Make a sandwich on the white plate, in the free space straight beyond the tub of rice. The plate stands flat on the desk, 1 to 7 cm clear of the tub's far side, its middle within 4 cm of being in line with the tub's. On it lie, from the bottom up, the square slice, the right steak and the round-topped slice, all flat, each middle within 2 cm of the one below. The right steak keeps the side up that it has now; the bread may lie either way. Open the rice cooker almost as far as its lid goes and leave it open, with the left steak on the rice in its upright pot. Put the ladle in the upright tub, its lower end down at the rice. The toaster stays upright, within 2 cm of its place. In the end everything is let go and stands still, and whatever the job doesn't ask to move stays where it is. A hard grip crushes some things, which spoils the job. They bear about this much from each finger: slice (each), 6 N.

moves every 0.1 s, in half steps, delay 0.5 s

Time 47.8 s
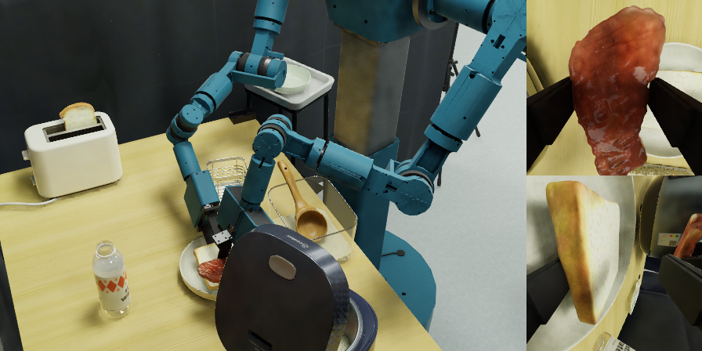C539 R474778528535546418522411459071e487730654 L482763497473595485453501588058e573714501 E497553

R479480539
R474470545e476512549
R468444553500500500495e470512557
R462426564502500501495
R444422568511500508495
R428424574522500514495
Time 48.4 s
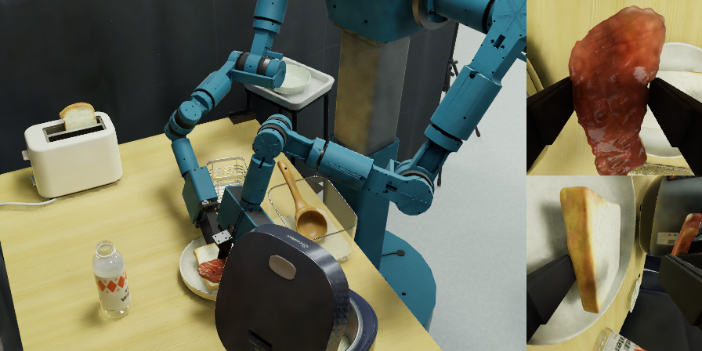C539 R472776532535546418521411459071e486731657 L482763497473595485453501588058e573714501 E497553

R412428574525502516495
R407432578530502517495
R402444582531500518495
R398450584530500517495e430456488
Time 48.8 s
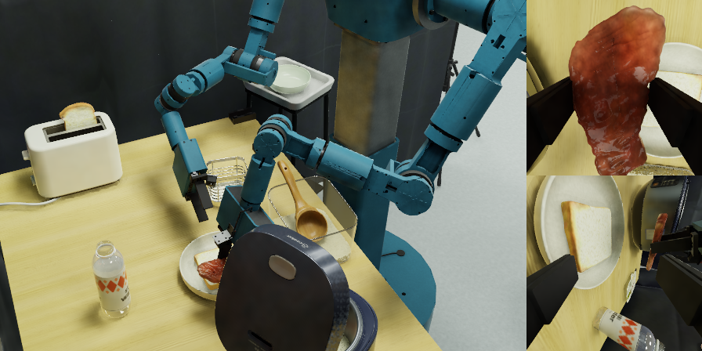C539 R463762547535550421522413455066e477733668 L482763497473595485453501588058e573714501 E497553

R397454585530502517495e438454484
R398456581530504517495
R398460587532502517495
R395456584530502517495
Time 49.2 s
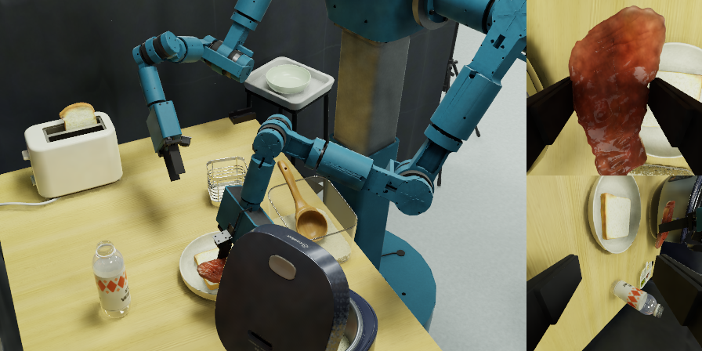C539 R447750562528568432530427439061e463728671 L482763497473595485453501588058e573714501 E497553

R396458587530502517495e446442492
R396458587530500517495e452442487
R398468584530502517495
R396474587530502517495
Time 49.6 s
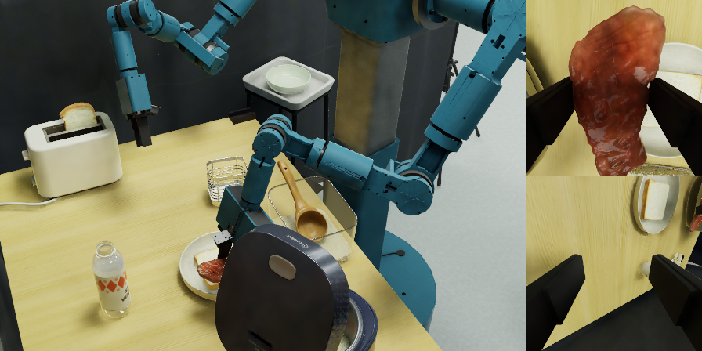C539 R425741581518585451537448423055e448717670 L482763497473595485453501588058e573714501 E497553

R405490584529502514495
R414498576525502513495e479470502
R442500551517502510495e491484496
R467500528509502504495
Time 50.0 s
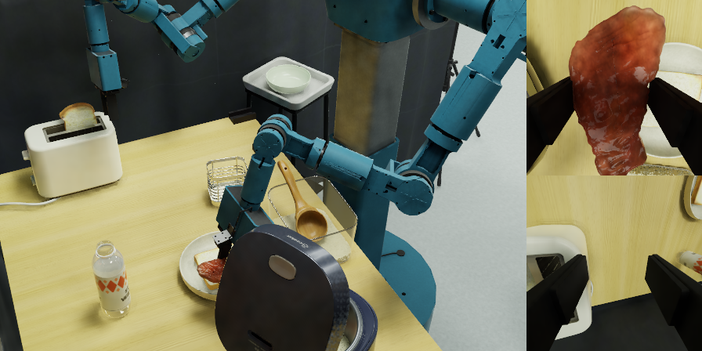C539 R403733601506596473542473413048e435704669 L482763497473595485453501588058e573714501 E497553

R485500514
R496498502
hold
hold
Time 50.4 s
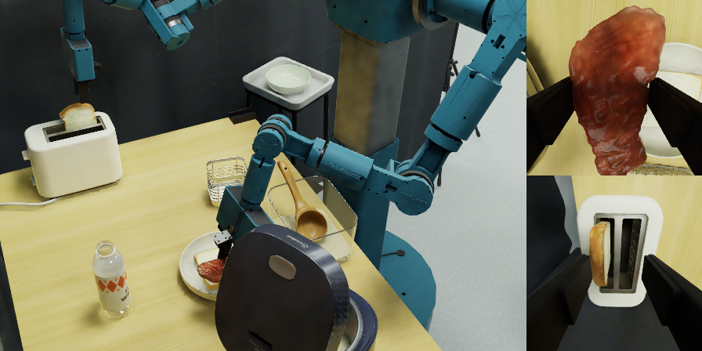C539 R382732619494600495542497409041e428695671 L482763497473595485453501588058e573714501 E497553

hold
R502500501502500501495 L497506510
R500500500500500500495 L495512524
R500500500500500500495 L489524552
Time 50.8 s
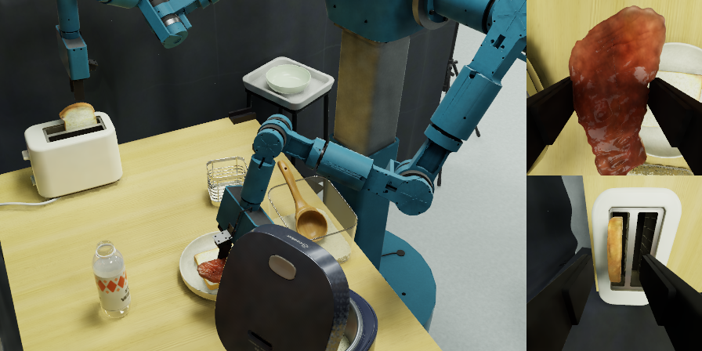C539 R381732620494600496542499409039e427694671 L482763497473595485453501588058e573714501 E497553

R499500502500500500495 L483536577
R500500500500500500495 L483542590
R500498500500500500495 L484542592
R494516498500498500495 L486540569
R488532499502498501495 L491536546
R490542500 L498536523
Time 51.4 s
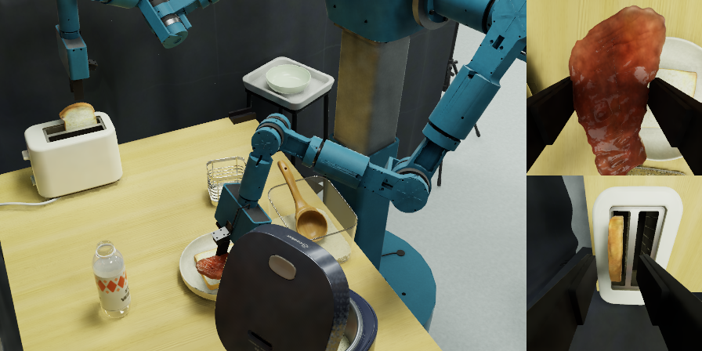C539 R381732620494600497542500409033e427694671 L480767504473595485453501588058e572715506 E497553

R494550498e519526494 L501540508
R499546502e519526494 L500534503
R503538500 L502528501
R502518501500500500495 L503514500503500500516
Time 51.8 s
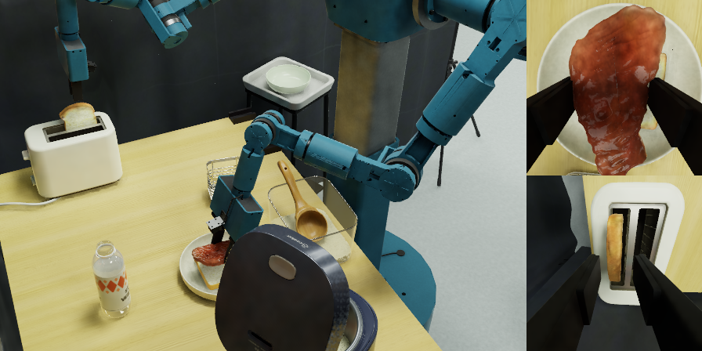C539 R380734620493600496543500410027e428695671 L477776521473595485453501588058e569718516 E497553

R500504500500500500495 L503504500503500500516
R500500500500500500495 L500502500500500500511e500502510
R500500500500500500495 L500500500e500502510
R500500500500500500495
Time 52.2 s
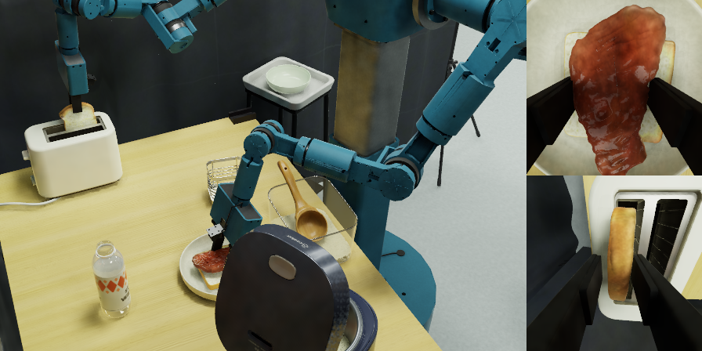C539 R378744621493600498543501410025e430698671 L476783523473595485453501588058e570719519 E497553

R500498500500500500495
R500500500498500499495
R500500500500500500495
hold
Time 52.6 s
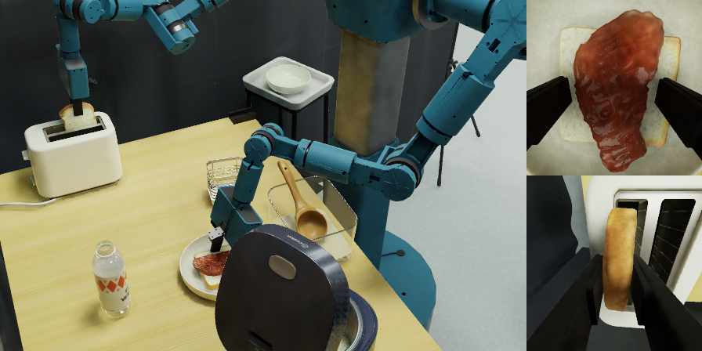C539 R378745621493600498543501410018e431699672 L476785523473595486453500588072e570720519 E497553

hold
hold
hold
R500488500 L500484500
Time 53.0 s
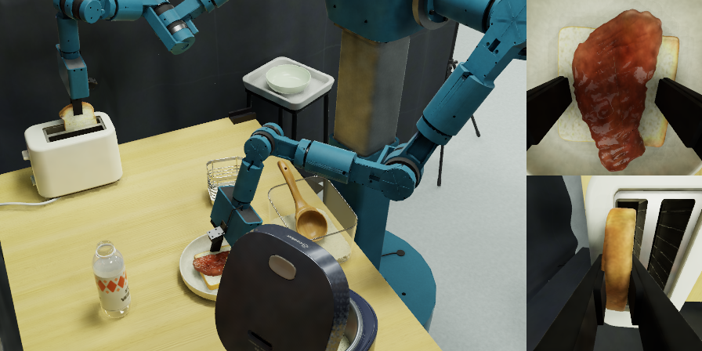C539 R378745621493600498543501410013e431699672 L476785523473595486453500588072e570720520 E497553

R500476500 L500466500
R498456499 L503438492
R498440499 L508414483
R498434499 L526416455
R498434499 L547426423
R498450499e497482478 L553436415
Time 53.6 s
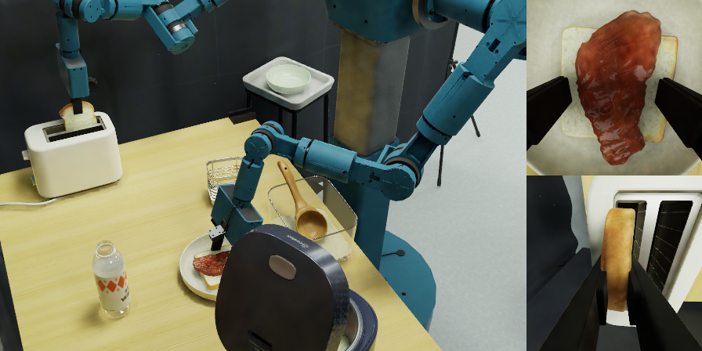C539 R378744621493600498543501410012e430699671 L477783523473595486453500588072e570720519 E497553

R498466499e501490478 L548440421
R501484496 L534460443
R500496497 L520476463
L510488483
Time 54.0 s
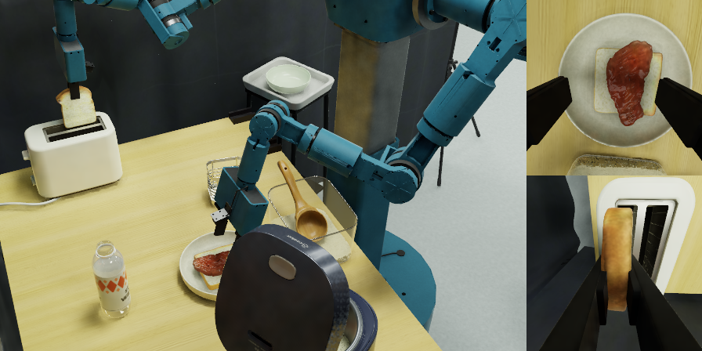C539 R378732621493600498543502410012e428694669 L481766517473595486453500589072e571718513 E497553

L501496496
hold
hold
hold
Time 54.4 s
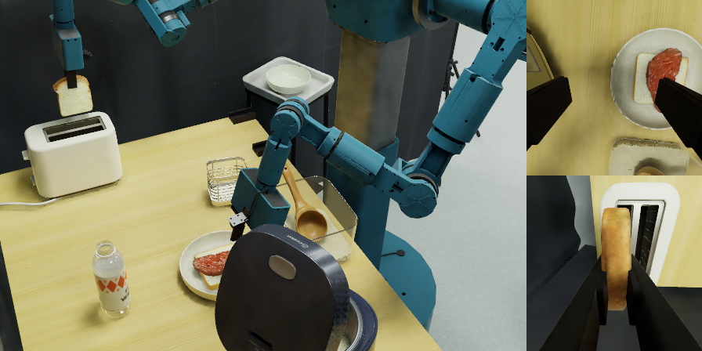C539 R378725621492600498543501410012e427691666 L490755502473595486453500588072e576717503 E497553

hold
R513498490497500498500
R523494479492500497500
R549488454483500492500
R573484432477498488500
R585488419474498485500
R593494412471498486500e553542449
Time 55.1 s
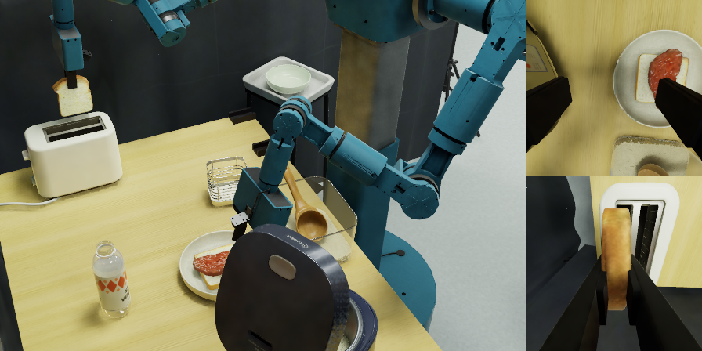C539 R378725620493600497543501410012e427691666 L491754501473595486453500588072e577717502 E497553

R594514413471498486500e566556452
R596528411469498485500
R592544416470498483500
R591556421472498484500
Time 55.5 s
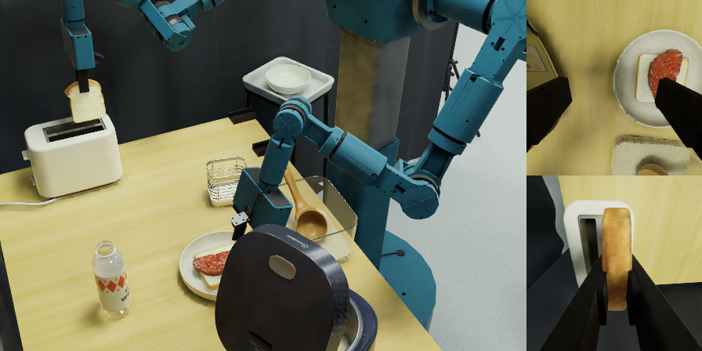C539 R393722607501598481542482411012e433697661 L491754501473595486453500588072e577717502 E497553

R590558425472498484500
R590558425472498484500
R590558422472500484500e594556495
R590558422472498484500e592548496
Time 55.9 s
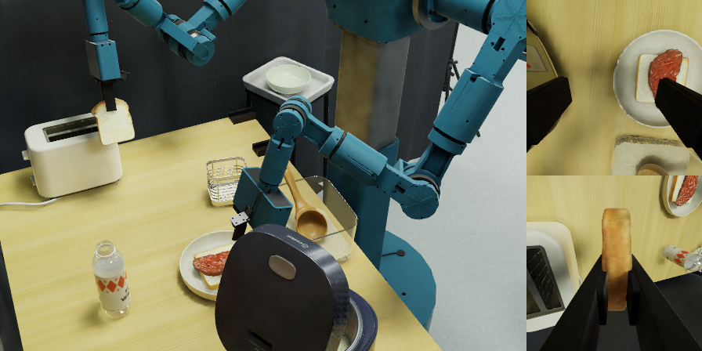C539 R413728588512590459540458419012e447709654 L491754501473595486453499588072e577717502 E497553

R590556422472498484500
R590558425475500484500
R590554422472498484500
R592556424472498484500e565524516
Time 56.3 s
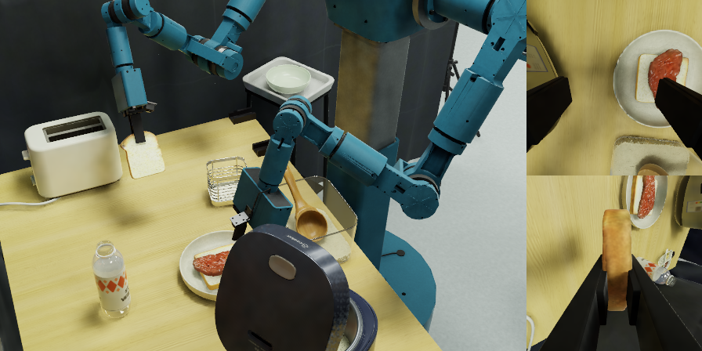C539 R429738572521579442536439430012e462720653 L491754501473595486453499588072e577717502 E497553

R590556425475498484500e552518517
R588558428474498485500
R564554440481500489500
R552556454490500490500
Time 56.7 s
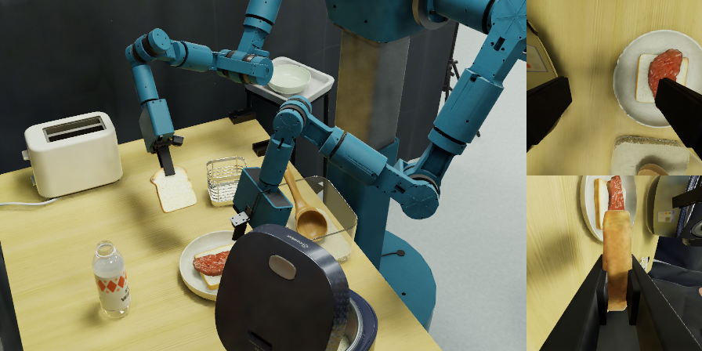C539 R450751552530559425528419448012e482729653 L491754501473595486453499588072e577717502 E497553

R528552469495500496500e488498503
R515550479e472496507
R508542489
R506530492
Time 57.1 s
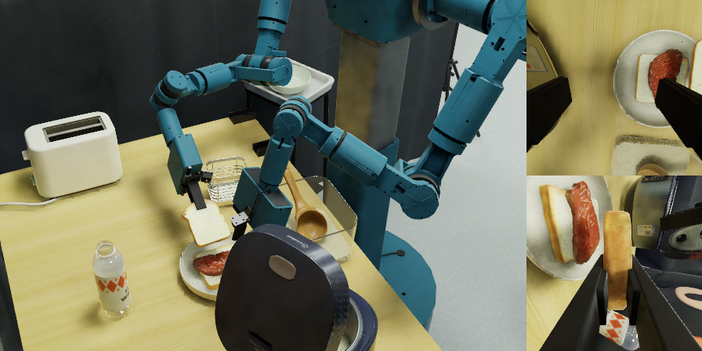C539 R466762538536542416521409464012e492732654 L491754501473595486453499588072e577717502 E497553

R502512497500500500540
R500502500500500500540e482502514
R500498500500500500540e482502514
R500502503500500500533
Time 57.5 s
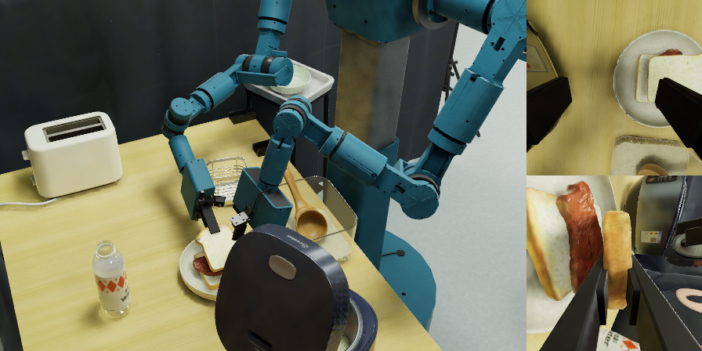C539 R472773531537537415518407468011e492731653 L491754501473595486453499588072e577717502 E497553

R500500500500500500517
hold
hold
hold
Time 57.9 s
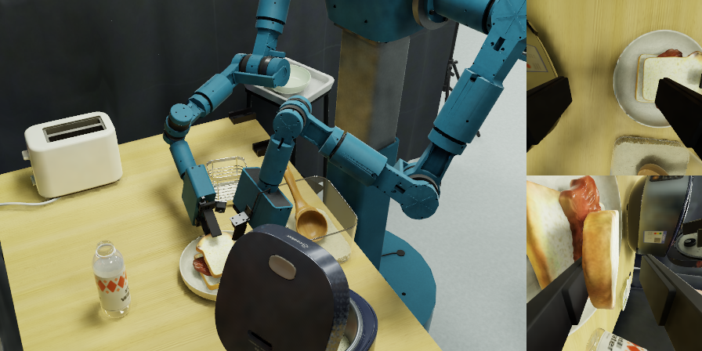C539 R473774530537536415518407468047e490731653 L491754501473595486453499588072e577717502 E497553

R493496512
R487492525
R480482537
R477472545e481514548
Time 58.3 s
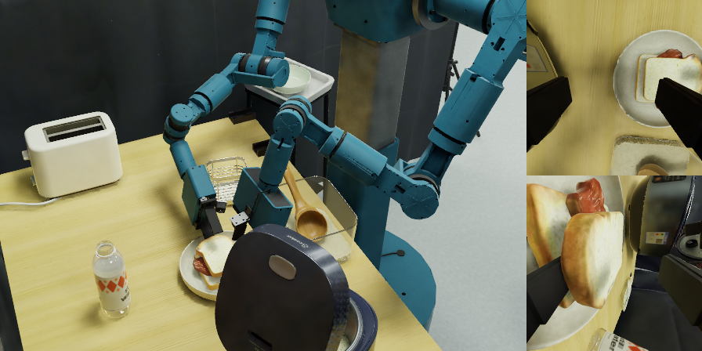C539 R473775530537537415518407467072e489731654 L491754501473595486453499588072e577717502 E497553

R472448551e475514557
R467430561
R469418552
R472416544
R483442530
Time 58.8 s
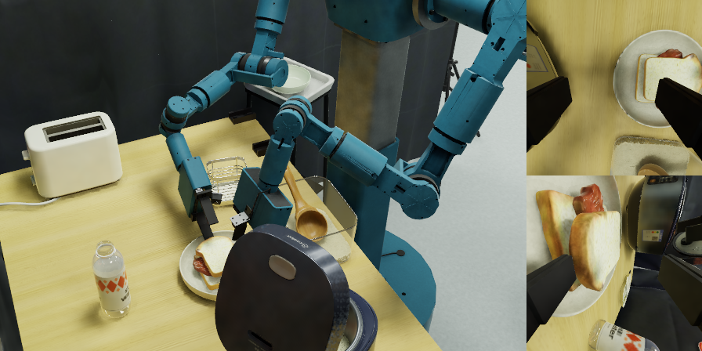C539 R470771536537536415517407468072e488733659 L491754501473595486453499588072e577717502 E497553

R490462517
R495482506
Re490498507
Re492498507
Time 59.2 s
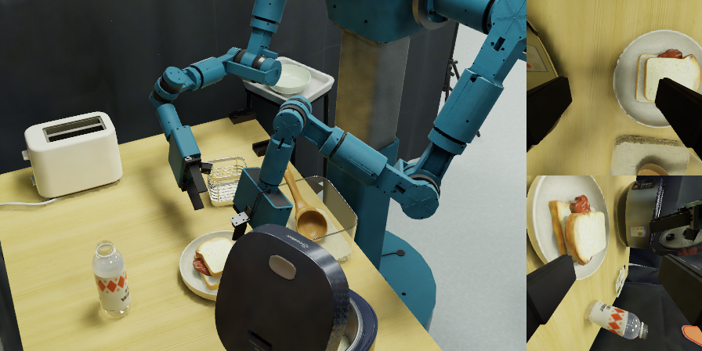C539 R463756548537536415517407468072e484736669 L491754501473595486453499588072e577717502 E497553

hold
hold
hold
hold
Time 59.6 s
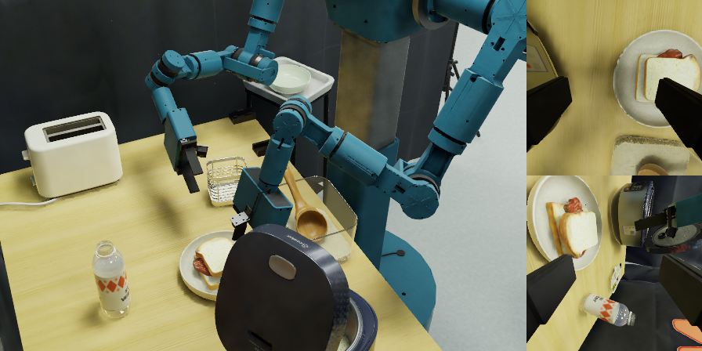C539 R462749551537536414518407468072e482736671 L491754501473595486453499588072e577717502 E497553

hold
hold
hold
hold
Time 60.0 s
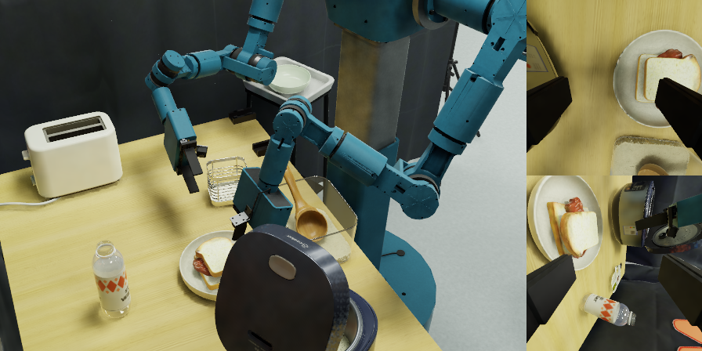C539 R461749551537537414518407468072e481736672 L491754501473595486453499588072e577717502 E497553

hold
hold
hold
hold
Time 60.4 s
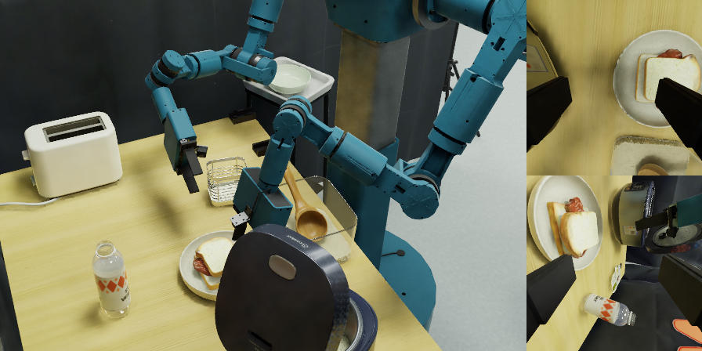C539 R461749551537537415518407468072e481736672 L491754501473595486453499588072e577717502 E497553

hold
hold
hold
hold
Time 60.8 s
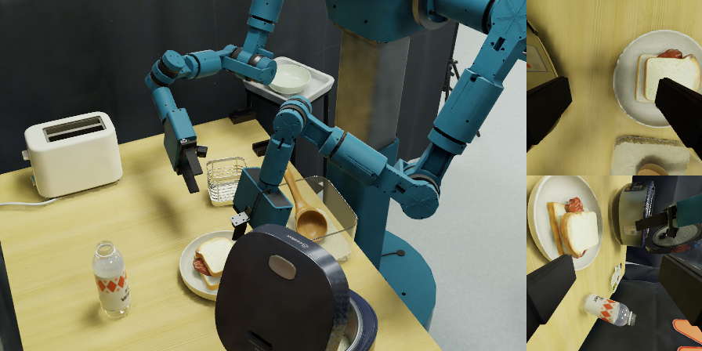C539 R461749551537537415518407468072e481736672 L491754501473595486453499588072e577717502 E497553

done
